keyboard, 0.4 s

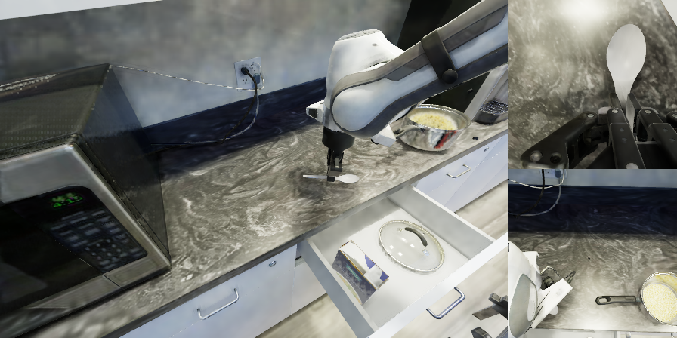R 185 421 424, 2 100 -2, -24 -1 -97, 12. Camera 464, -6 66 75, 100 9 0

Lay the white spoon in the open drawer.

> d29 r4 s34 e10 x12
